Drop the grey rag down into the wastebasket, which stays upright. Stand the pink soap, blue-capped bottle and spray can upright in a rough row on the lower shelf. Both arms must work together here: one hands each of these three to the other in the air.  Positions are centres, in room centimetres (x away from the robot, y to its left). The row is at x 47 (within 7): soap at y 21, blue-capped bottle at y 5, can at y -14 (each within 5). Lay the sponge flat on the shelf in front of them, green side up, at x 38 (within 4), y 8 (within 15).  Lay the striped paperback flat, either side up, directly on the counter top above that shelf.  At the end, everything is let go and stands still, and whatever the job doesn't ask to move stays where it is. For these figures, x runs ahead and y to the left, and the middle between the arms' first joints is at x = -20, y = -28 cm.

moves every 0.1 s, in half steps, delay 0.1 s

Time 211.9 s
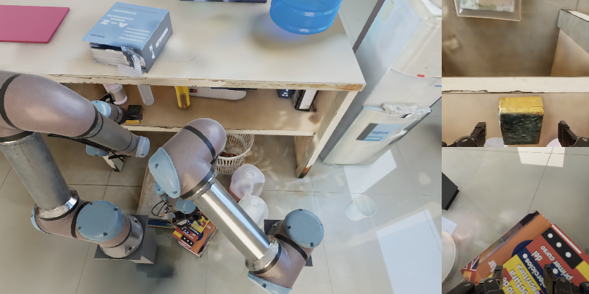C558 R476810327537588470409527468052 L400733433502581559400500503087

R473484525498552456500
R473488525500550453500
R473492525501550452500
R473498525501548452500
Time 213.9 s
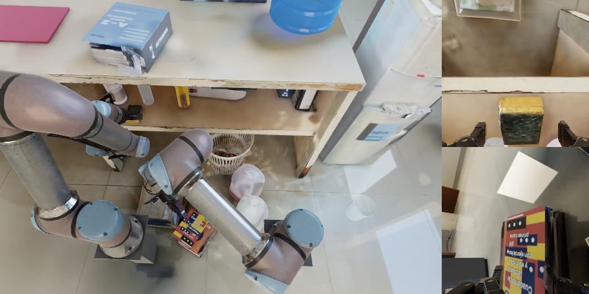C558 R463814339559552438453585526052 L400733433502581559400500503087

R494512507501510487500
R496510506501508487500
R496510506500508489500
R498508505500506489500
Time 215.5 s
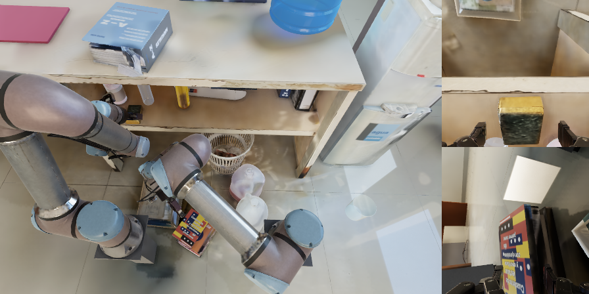C558 R460818341560543433470590531052 L400733433502581559400500503087

hold
hold
hold
hold
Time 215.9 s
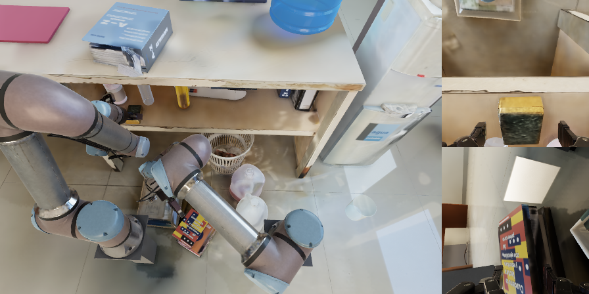C558 R460818341560543432472590532052 L400733433502581559400500503087

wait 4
R513510484
R539526456
R554534439
R546528446
R531516463
R516508479
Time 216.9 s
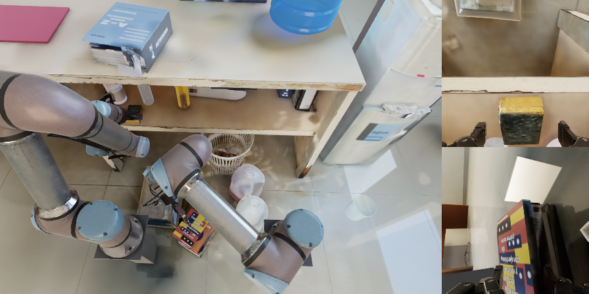C558 R466822336560542432472591531052 L400733433502581559400500503087

R507502489
R500500496
hold
hold
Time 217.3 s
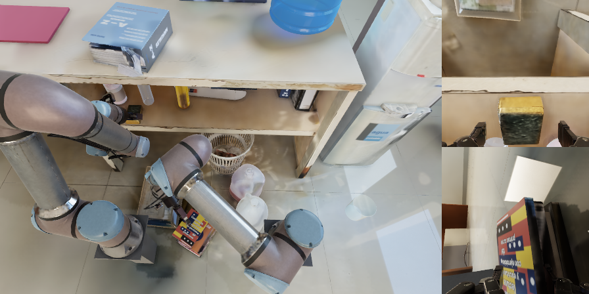C558 R467823333560542432472591531052 L400733433502581559400500503087

hold
hold
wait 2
R501498502499498498460
R500498500499498498460
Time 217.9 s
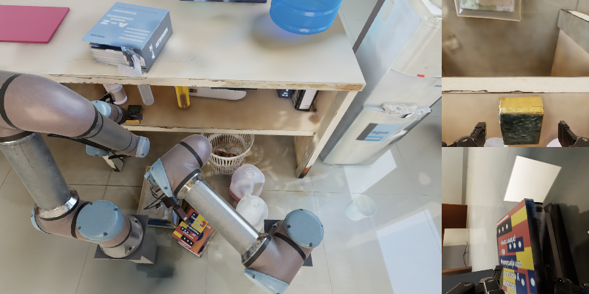C558 R467822333560543432472591532052 L400733433502581559400500503087

R502498499499498498460
hold
R504500499500500500460
R504502499500500500473
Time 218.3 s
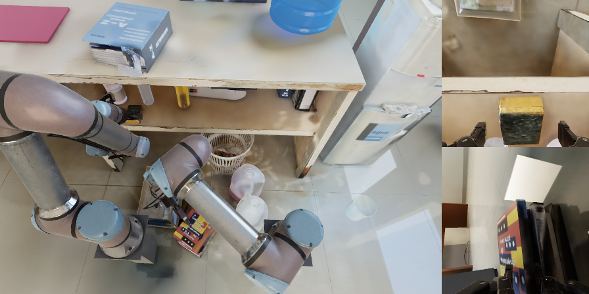C558 R467822334561542433472591531025 L400733433502581559400500503087

R502502499500500500478
R502502499500500500479
R502492499500500500479
R500482500
R502470499
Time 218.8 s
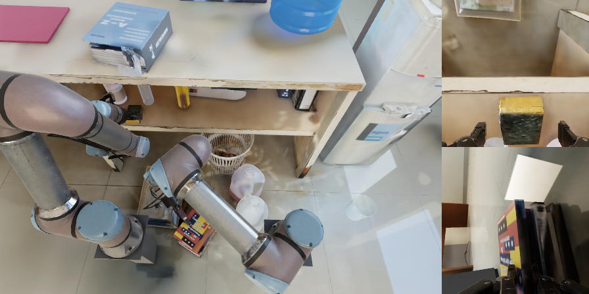C558 R467822334561542432472591531022 L400733433502581559400500503087

R502458499
R500452500
R502450499501500502480
R502448499501500502481
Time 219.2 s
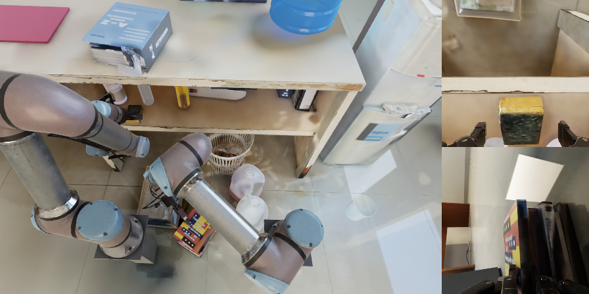C558 R468818333561541432472591531018 L400733433502581559400500503087

R502448499501502502483
R502448499501502502484
R502456499501502502486
R504458500512502510487
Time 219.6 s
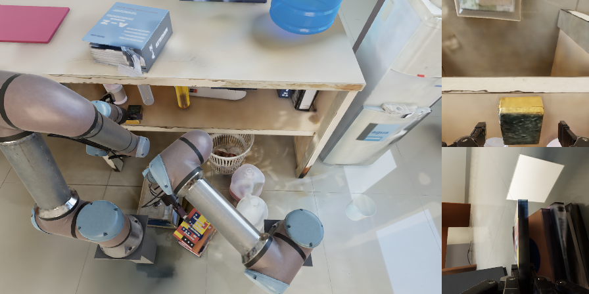C558 R468813333561542433472591531014 L400733433502581559400500503087

R507458502522502519487
R505466502526502522487
R508464504532504529490
R510462503535504532490
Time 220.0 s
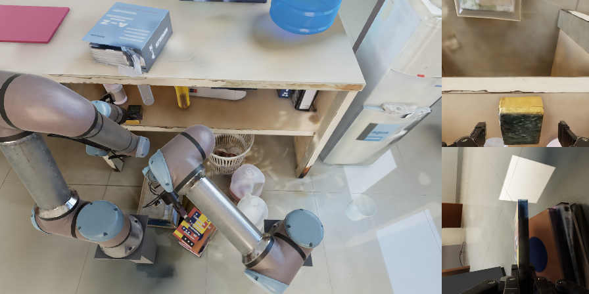C558 R469808333559548435468588536013 L400733433502581559400500503087

R508466504532504529490
R510464503535504530490
R510462503538504533490
R508466504532504529490
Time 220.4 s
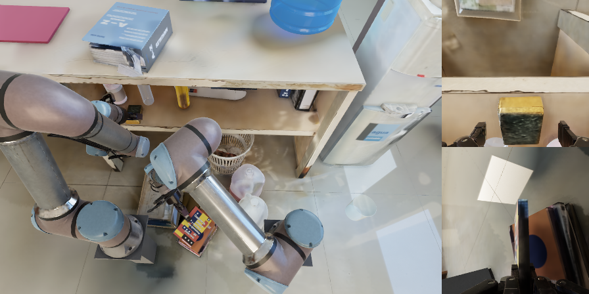C558 R470804333550565443458576549013 L400733433502581559400500503087

R508462504535504532490
R510460505538504533490
R508464504532504529490
R510462505536504529490
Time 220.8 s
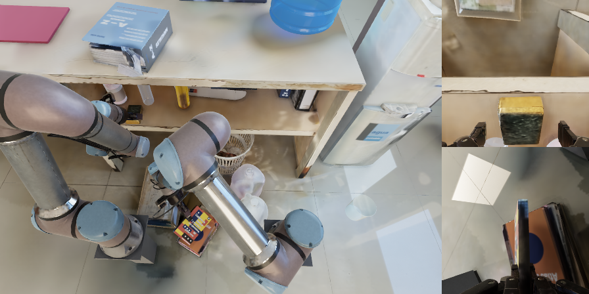C558 R471800333542577451450564558013 L400733433502581559400500503087

R510460505538504533490
R508466504534504528490
R508462505536504529490
R508460505538504533490
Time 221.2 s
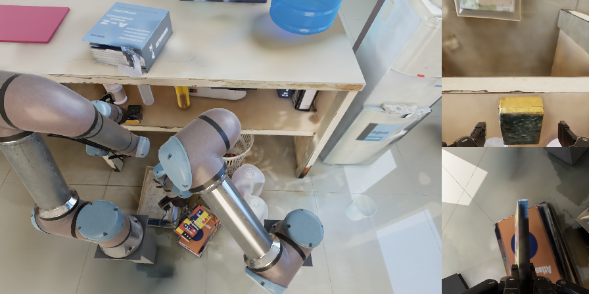C558 R472796333529589464444546569013 L400733433502581559400500503087

R508464504534504528490
R508460504536504529490
R510458503539504530490
R507464502534502528490
